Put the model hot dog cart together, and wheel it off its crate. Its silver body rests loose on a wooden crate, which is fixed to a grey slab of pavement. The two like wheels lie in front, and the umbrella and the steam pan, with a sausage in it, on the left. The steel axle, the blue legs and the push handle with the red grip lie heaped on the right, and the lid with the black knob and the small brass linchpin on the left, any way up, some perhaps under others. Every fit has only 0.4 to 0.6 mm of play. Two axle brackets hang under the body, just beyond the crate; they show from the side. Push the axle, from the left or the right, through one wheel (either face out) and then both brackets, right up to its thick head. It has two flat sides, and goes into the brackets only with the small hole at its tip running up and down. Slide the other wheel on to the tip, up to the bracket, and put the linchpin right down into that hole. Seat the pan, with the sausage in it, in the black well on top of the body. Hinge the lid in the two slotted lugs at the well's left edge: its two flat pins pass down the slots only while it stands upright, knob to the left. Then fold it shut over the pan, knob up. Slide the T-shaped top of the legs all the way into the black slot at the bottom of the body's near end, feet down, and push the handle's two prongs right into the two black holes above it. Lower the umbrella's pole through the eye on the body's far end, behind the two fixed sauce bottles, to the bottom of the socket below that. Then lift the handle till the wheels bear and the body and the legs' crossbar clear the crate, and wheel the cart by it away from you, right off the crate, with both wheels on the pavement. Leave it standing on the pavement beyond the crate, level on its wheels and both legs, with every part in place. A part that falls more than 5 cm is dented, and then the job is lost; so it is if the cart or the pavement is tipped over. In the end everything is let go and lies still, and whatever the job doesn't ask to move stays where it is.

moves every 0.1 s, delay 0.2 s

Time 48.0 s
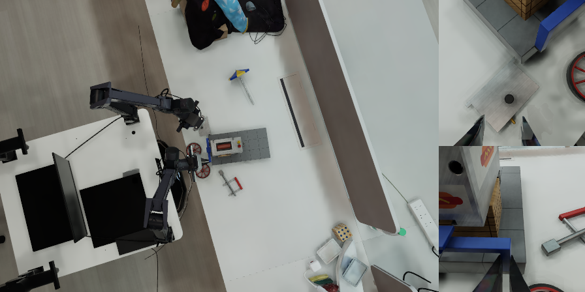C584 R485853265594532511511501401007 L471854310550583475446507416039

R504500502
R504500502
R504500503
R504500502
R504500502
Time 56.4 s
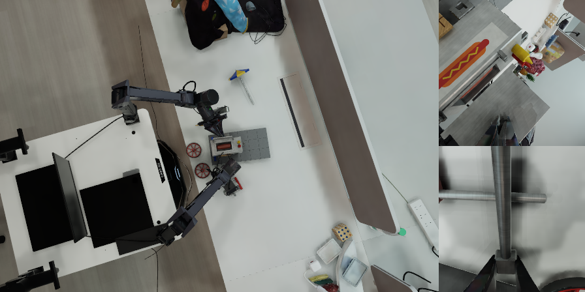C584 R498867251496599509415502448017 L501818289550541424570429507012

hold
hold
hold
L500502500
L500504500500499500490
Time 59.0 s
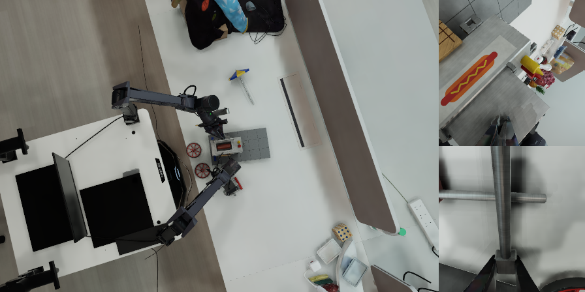C584 R498867251496599509415502448017 L502822287551552432570429499012

L502501498506500501490
L501501498508500501490
L501502497512500501490
L500502496516499502490
L500502497512499501490
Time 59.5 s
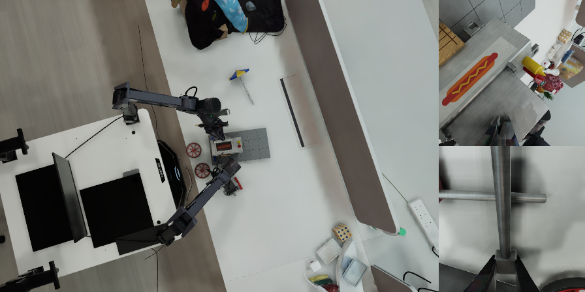C584 R498867251496599509415502448017 L502822287550559437572431491012

L500502499506500501490
hold
hold
hold
hold
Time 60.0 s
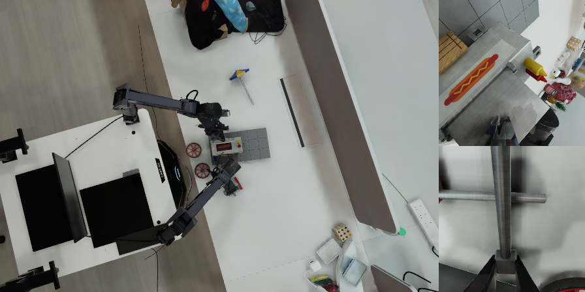C584 R498867251496599509415502448017 L502822286549567444572433484012

R500488499 L500502497512500502490
R500476499 L500503494523500503490
R491475481500495501490 L500505493529500504490
R481481464500489503490 L500506493529499504490
R473495449499485505490 L500506494529499504490
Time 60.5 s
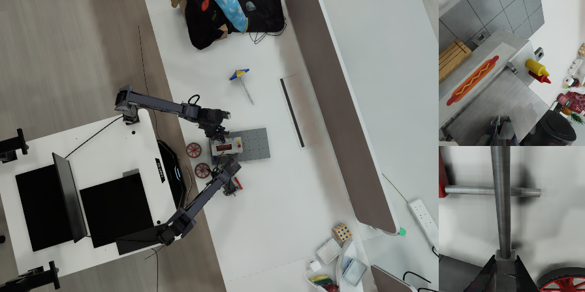C584 R498863250496599510415502447017 L502823284547577458574439471012

R471503446500482506490 L500506495529499504490
R477509457501484504490 L500507496529499504490
R485512469501487503490 L500508496530499504490
R493514486502492501490 L500508497530499504490
R499515496501496500490 L500508497529499504490
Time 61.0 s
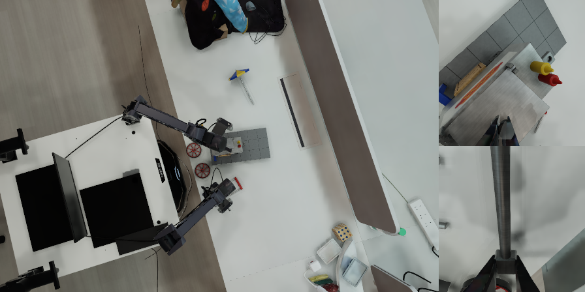C584 R486863229486599508427495431018 L503825281542591500577465447012

R502509501 L500508498527499504490
R501503501 L500508499526499504490
R500500500500500500514 L500505500515499502490
R500500500500500500514 L500502500505499500490
R500500500500500500511
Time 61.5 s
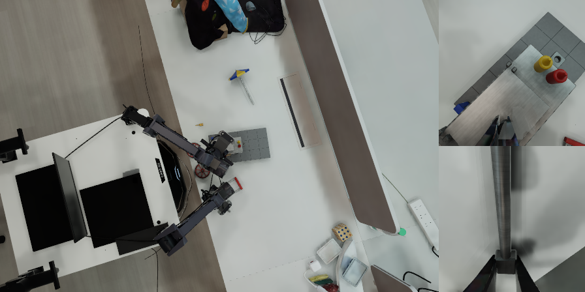C584 R485867226485599508431496428018 L503829280537584541578497437012

hold
hold
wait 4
R500499500493500494500
R500499499485499489500
R501498499479500481500
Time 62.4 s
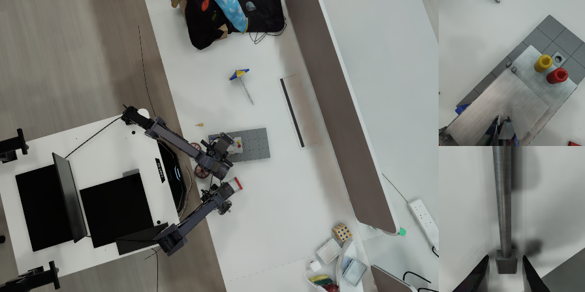C584 R485868226486599507431496428030 L503829280537583543578498437012

R503498497478501475500
R504499496478502473500
R505500495478503473500
R505500495478504475500
R504499495478504476500
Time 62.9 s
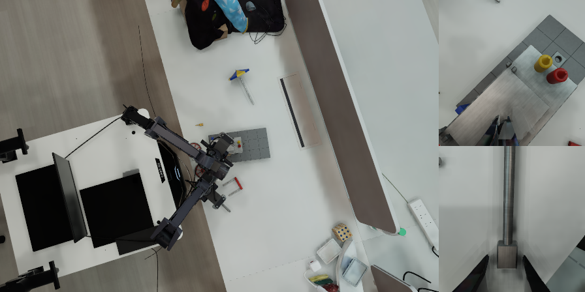C584 R484867227517596476432494427030 L503829280537583543578498437012

R504499495480503476500
R503499495482500476500
R502500496487499480500
R502500497491498483500
R501500497495499491500
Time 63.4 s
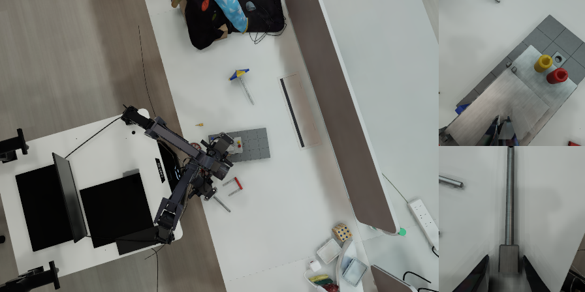C584 R485867227549571449430497429030 L503829280537583543578498437012

R501500498498500496500
R500499498499501499470
R500499498499500499470
R500499498499500499483
R500499498499500499483
